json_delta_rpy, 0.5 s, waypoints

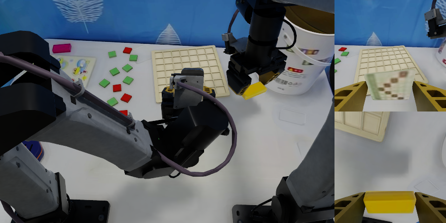R 296 -191 90, -11 -7 -99, 44 -90 1, 59. L 261 -38 112, 97 -9 -22, -8 -100 5, 56. Camera -81 -12 539, 55 4 -83, 4 -100 -3

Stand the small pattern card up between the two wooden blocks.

{"right": {"position": {"x": 23.8, "y": 74.7, "z": -8.9}, "rotation": {"roll": 0.8, "pitch": 0.2, "yaw": -16.6}, "grip": 0.59}, "left": {"position": {"x": -22.4, "y": 7.8, "z": -49.1}, "rotation": {"roll": 5.5, "pitch": -4.6, "yaw": 2.8}, "grip": 0.57}}
